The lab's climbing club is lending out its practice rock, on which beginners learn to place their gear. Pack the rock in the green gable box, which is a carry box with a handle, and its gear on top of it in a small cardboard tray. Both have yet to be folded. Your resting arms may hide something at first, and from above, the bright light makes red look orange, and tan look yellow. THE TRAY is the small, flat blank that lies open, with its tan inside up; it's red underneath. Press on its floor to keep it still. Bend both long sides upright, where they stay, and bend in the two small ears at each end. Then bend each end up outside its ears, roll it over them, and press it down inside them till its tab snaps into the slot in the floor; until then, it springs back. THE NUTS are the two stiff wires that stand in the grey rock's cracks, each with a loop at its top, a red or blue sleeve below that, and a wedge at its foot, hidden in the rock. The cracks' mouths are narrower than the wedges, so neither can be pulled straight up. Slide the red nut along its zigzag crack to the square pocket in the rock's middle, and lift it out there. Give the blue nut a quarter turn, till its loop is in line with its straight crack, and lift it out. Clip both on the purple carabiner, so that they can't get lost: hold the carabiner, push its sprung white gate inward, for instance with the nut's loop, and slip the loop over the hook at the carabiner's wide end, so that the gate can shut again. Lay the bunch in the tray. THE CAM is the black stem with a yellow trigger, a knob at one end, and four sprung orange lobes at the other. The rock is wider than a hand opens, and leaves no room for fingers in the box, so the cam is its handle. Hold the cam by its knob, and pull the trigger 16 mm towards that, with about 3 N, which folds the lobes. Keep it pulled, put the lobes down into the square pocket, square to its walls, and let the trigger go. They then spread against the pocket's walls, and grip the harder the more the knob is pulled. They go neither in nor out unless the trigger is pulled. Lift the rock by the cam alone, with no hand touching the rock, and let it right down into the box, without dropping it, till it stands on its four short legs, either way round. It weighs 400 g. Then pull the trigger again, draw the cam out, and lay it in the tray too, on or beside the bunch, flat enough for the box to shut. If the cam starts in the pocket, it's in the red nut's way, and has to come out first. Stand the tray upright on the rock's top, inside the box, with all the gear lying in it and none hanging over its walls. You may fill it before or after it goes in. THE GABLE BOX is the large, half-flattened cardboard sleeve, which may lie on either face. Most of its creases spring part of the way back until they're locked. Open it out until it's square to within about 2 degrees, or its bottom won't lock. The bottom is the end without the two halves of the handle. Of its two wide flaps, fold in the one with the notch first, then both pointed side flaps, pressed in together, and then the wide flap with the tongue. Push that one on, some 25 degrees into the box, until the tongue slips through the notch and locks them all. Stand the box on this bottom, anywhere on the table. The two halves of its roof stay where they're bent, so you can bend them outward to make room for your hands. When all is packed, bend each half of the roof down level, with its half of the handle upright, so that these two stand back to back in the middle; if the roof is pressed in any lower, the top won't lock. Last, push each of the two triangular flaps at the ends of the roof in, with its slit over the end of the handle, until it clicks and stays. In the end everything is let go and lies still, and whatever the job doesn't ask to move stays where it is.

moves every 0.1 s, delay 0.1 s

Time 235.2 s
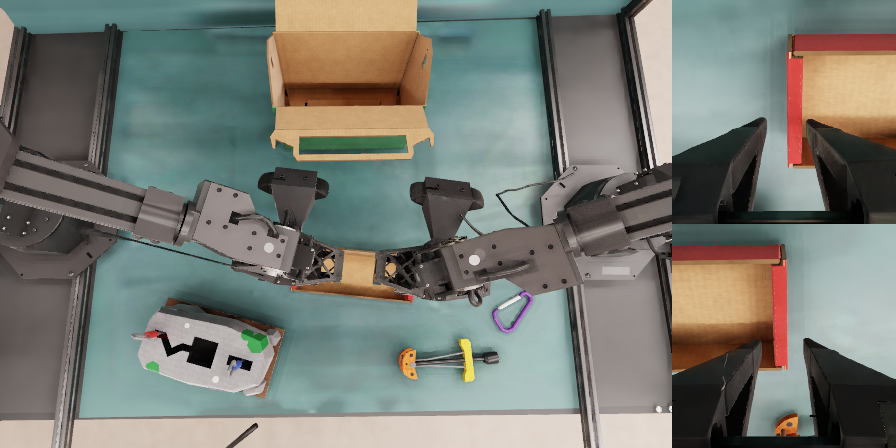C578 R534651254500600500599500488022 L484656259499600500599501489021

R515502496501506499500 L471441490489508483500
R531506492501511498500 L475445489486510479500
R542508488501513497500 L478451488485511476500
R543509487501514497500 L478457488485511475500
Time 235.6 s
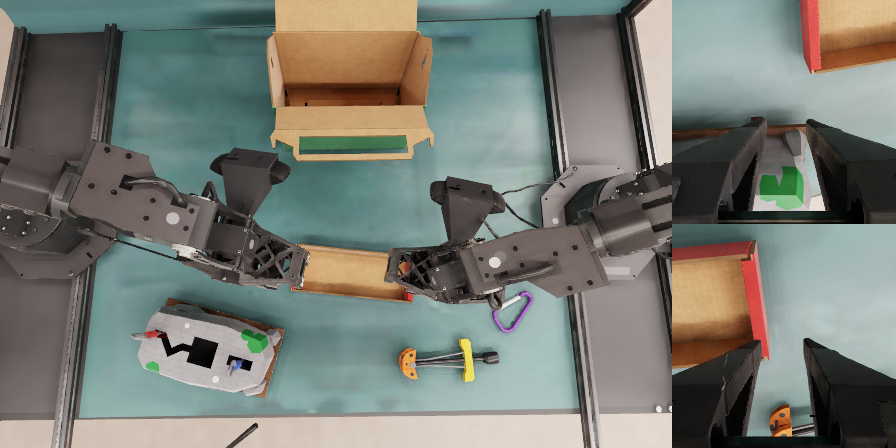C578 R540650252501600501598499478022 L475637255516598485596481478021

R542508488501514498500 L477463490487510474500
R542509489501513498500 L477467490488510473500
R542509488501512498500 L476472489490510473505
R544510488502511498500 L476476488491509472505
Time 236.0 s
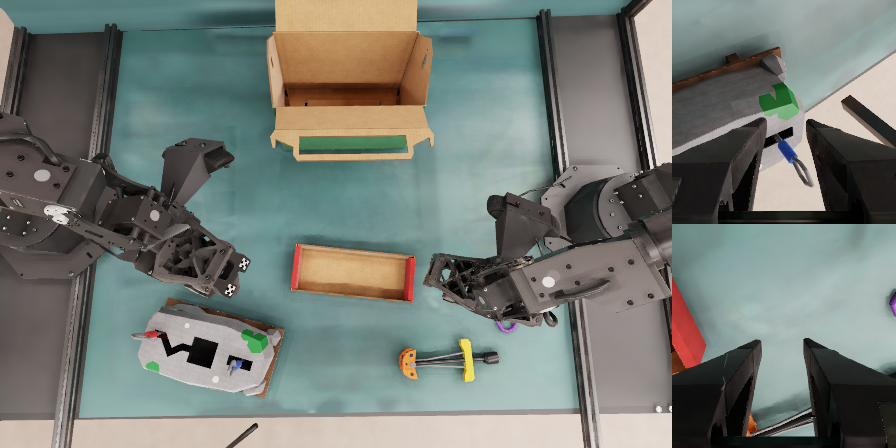C578 R553651248502600501592499460022 L466624250541585466580449469022

R544509489502510498500 L476480489492508472500
R543509490501510498500 L475483490493507471500
R543510491501509499500 L475486492495505471500
R543511491501508499500 L475488493497504471500
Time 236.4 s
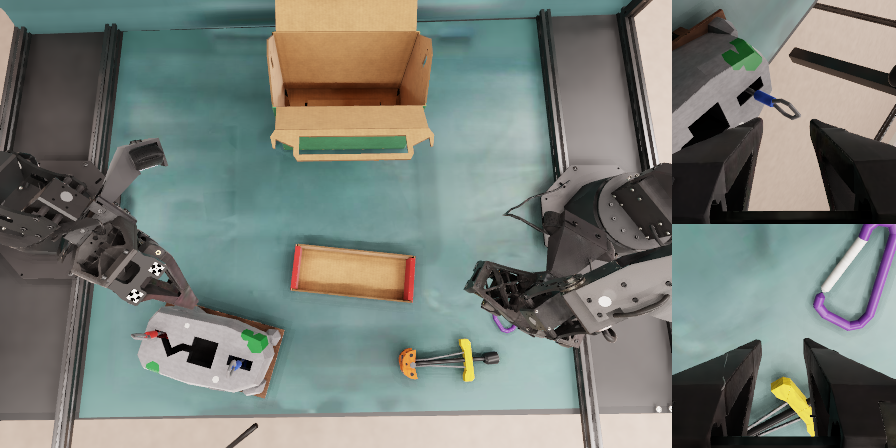C578 R567652243501600501585499448022 L457616247563563453553422467026

R542509489501506499500 L473492495497502471500
R541509490501506499500 L472496497497501470500
R528508494501503499500 L470504498497501471500
R515508499 L469509497497501471500
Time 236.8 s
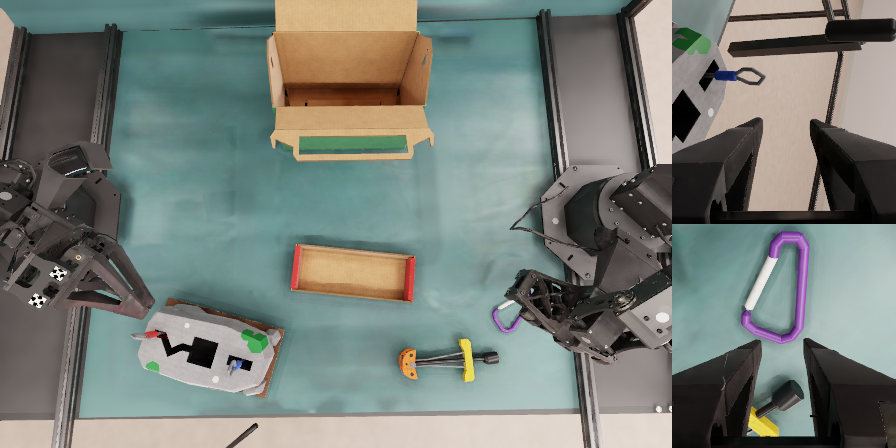C578 R579652239500600499580500440022 L446612244579533448519407469026

R506508503 L472523496507503475505
R504507503502501498500 L475532495517504478505
R504507503502501498500 L483536497525503485500
R504507503502501498500 L489534497529502490500
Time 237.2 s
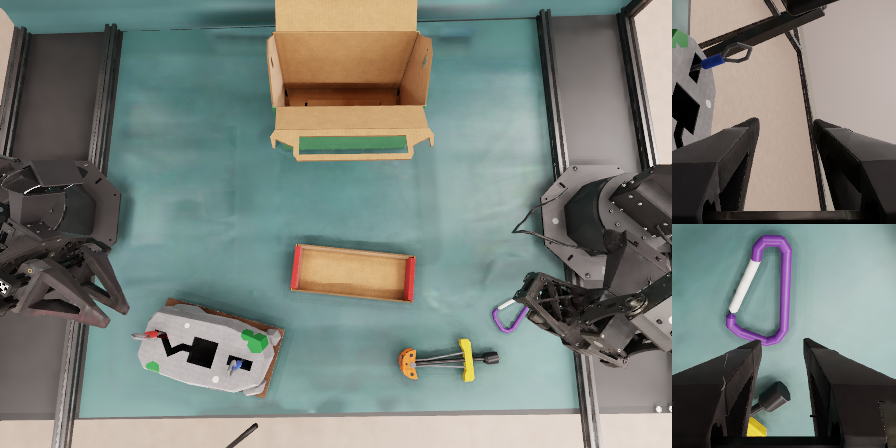C578 R581652238499600499580500440022 L435618242582512444487409461030

R505508504503500497500 L495528499531499493500
R505508504503500497500 L495523497531499493500
R505508504503500497500 L494519495532500494500
R504507503502500498500 L495516495532500493500
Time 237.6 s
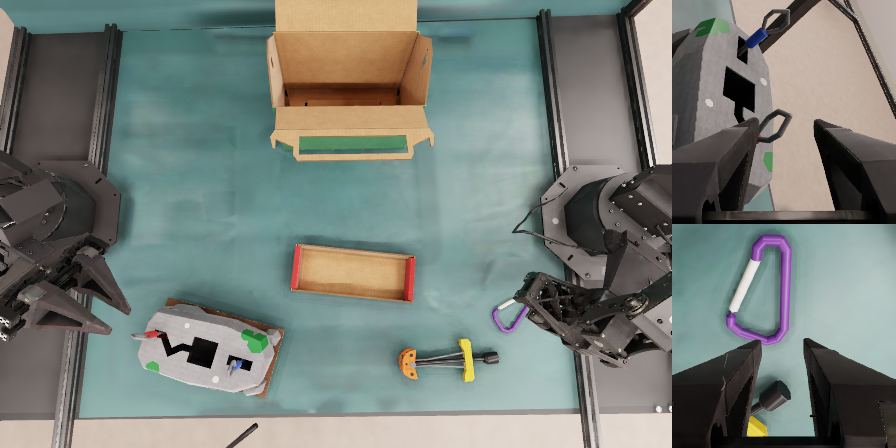C578 R581652238499600499580500440022 L432628240582523448477430432030

R504508503502500497500 L496514496531499493500
R503507503502500498500 L496513497531499493500
R503506502 L496511496531499493505
R503506503 L496511497531498493505
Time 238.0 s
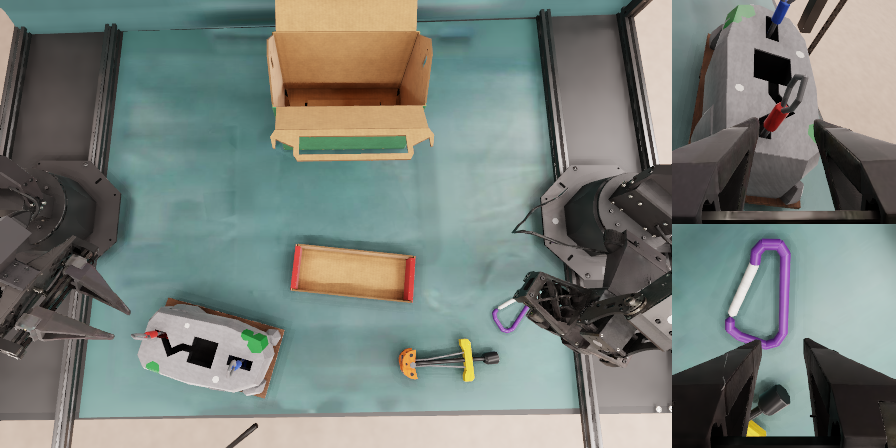C578 R581653238500600499580500440022 L429633238584534458472462412031

R503506502 L502514496531497492500
R502505502 L507518495531496492500
R502505502 L507513497520497494500
R502505502 L505506501509497496500
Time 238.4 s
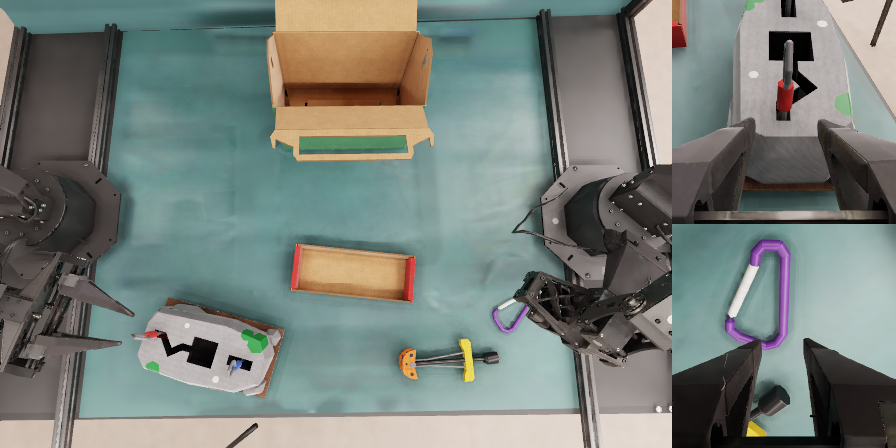C578 R581653239500600499580500440022 L429638236588539472471496404034

R502504502 L503501501503499498500
R502504502 L503499501
R502503501 L502498500
R502503501 L503497501
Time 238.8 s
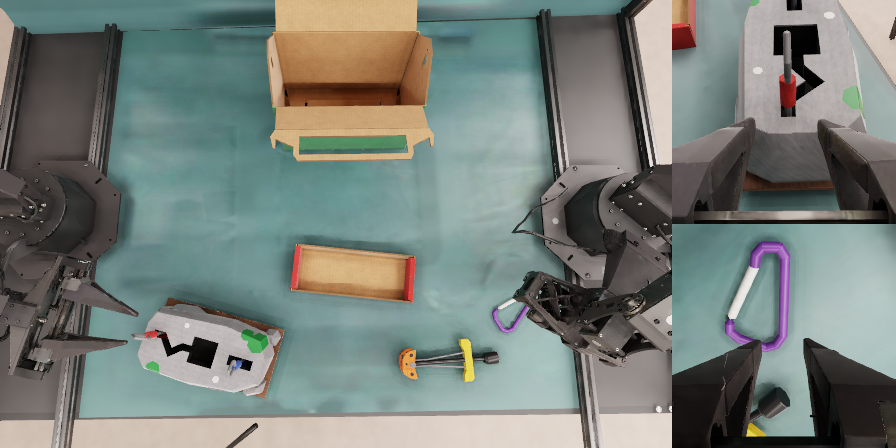C578 R582653239500600499580500440022 L430640236588540475472501404034

R501503501 L503497501
R501503501 L503498502
R501503501 L503499501
R501502501 L503499501
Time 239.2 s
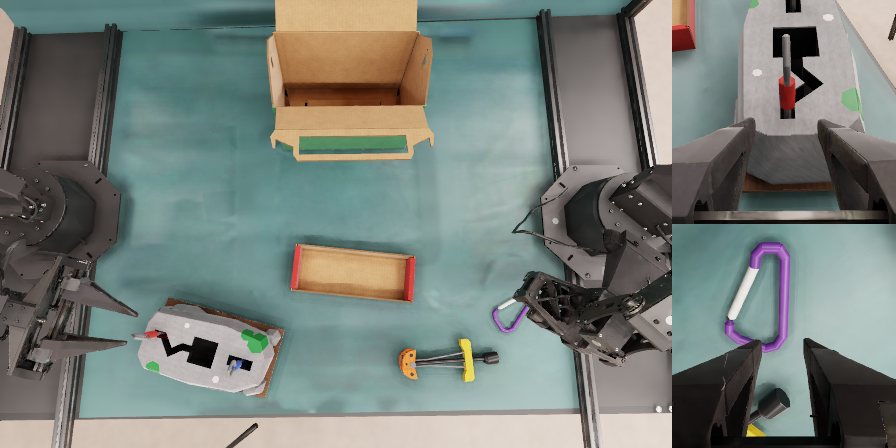C578 R582653239500600500580500440022 L430639236588539474472501404034

R501502501 L503499502
R501502501 L502499501
L502499501
R501502501 L502499501
L502499501
L502499501
L502499501
L502500501
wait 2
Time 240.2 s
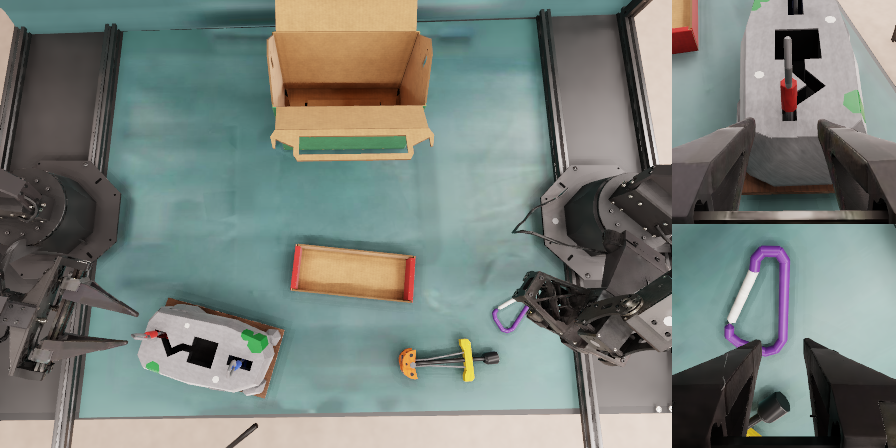C578 R582654239501600500580500440022 L430639236589539475472502404034

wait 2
R502512500500501500500 L507502497499499500500
R502523499500503500500 L513504494
R501519499 L511504495
R501518499 L511505496
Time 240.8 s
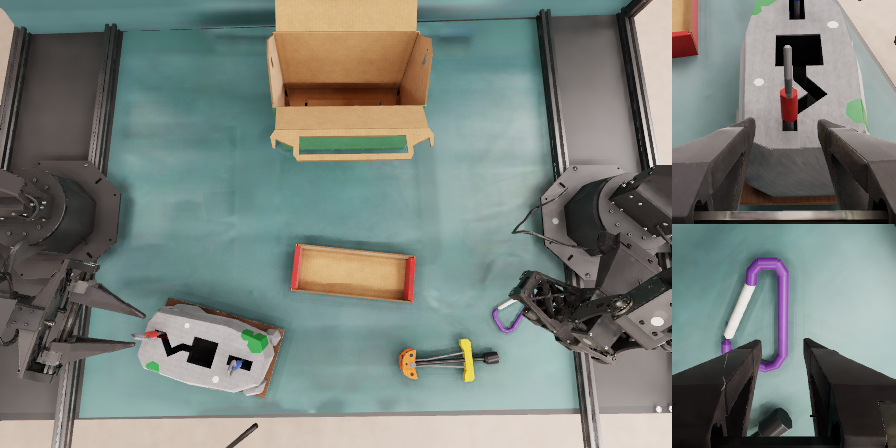C578 R582658239501600501578500438022 L433640236589538476474502404034

R501518499 L510504495
R500519499 L511505497499500500500
R500514499 L507503497
R500507499 L507503496
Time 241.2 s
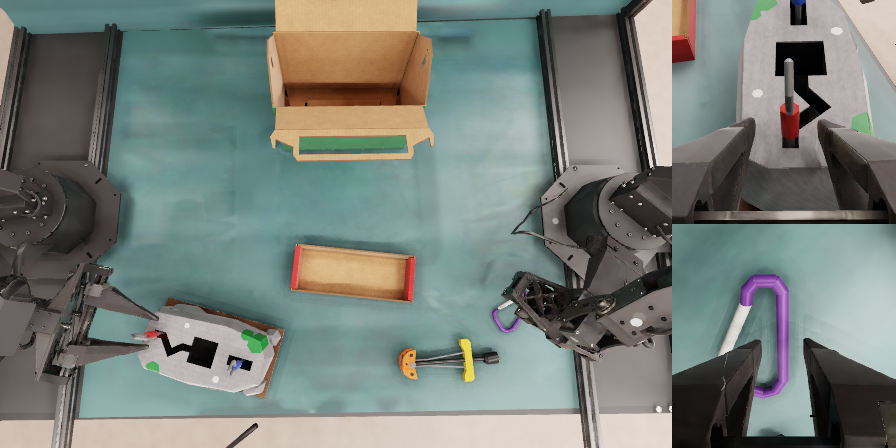C578 R582664239501600501578500437022 L436642235589538476473502404034

R500503499 L507502495498501500500
L508502496
L508502496
L507501496
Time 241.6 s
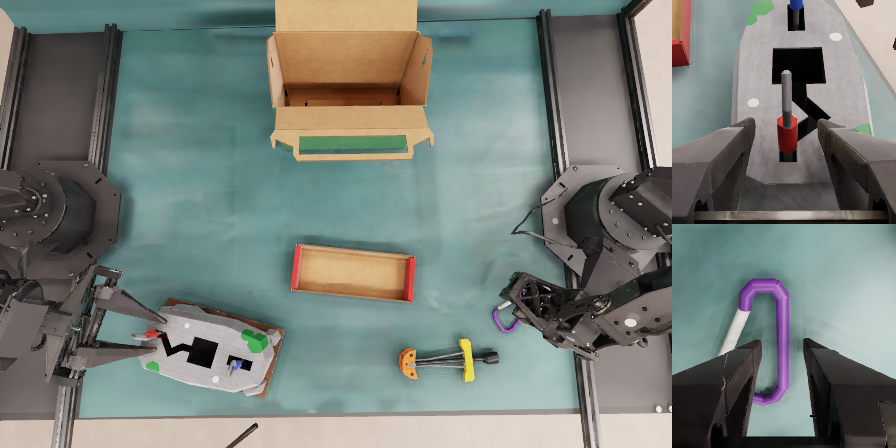C578 R582666239501600501578500437022 L439642233589538475473501404034

L505500497
L502500498
hold
hold
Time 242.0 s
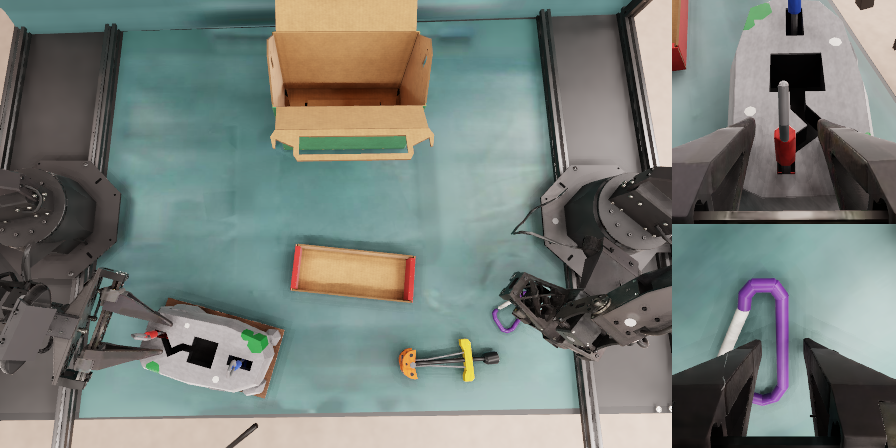C578 R582666239501600501578500437022 L441643233589538475473501404034

L500499499498500500466
L500499499498500500465
L500499499499500500479
L500500501500499500495
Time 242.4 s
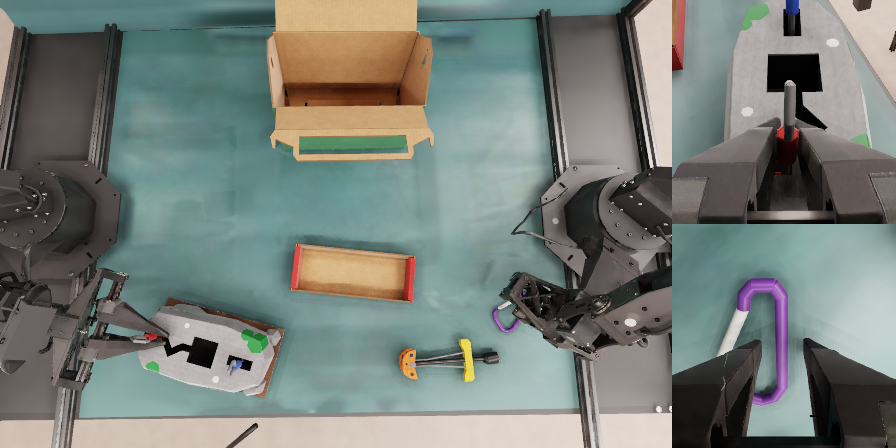C578 R582666239501600501578500437022 L441643232589538474472500404006

L500500501500499500495
L500499500500499500495
hold
hold
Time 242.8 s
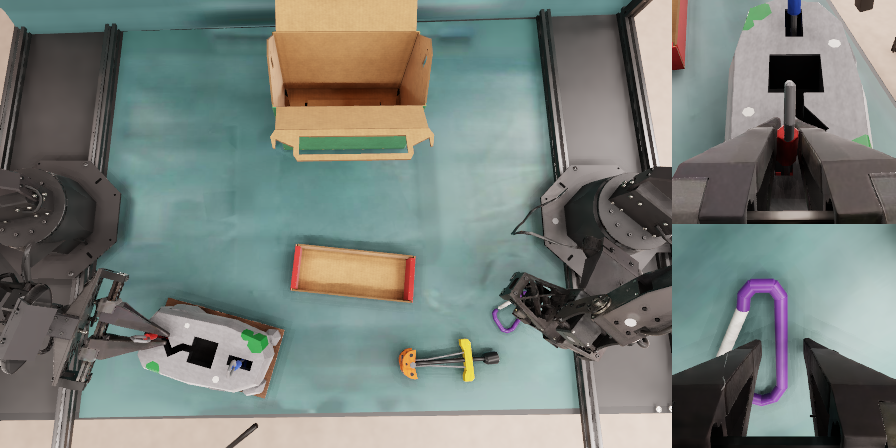C578 R583666239501600501578500437022 L441643232589538475473500404006

L499501502
R499499499 L499501504
R498499499 L499501504
L498501503
L498501503
L498502503
L498502503
L498502503
L498502502
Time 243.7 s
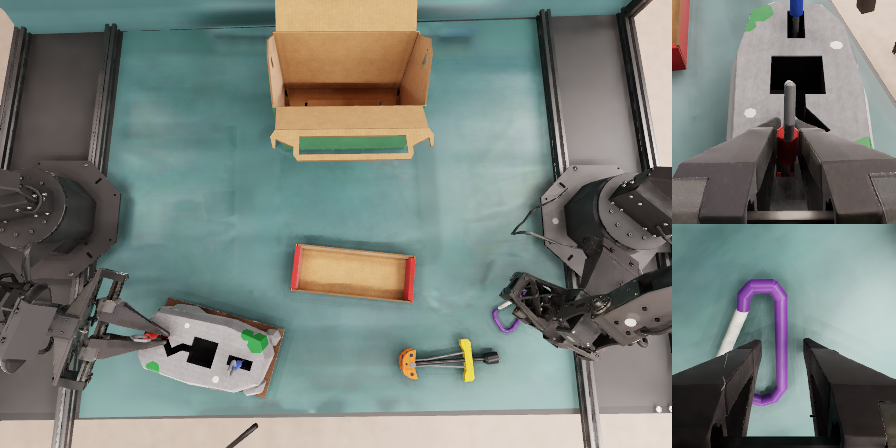C578 R583666239501600501578500437022 L441643233589537476474500403006

R499499499 L498502503
R499499498 L498502502
R499499499 L498502502
R499499499 L498502502
L498502503
L498502503
L499501502
L499501501
L499501502
L499501501
hold
L499501501
L499501501
L499501501
L499501501
L499501502
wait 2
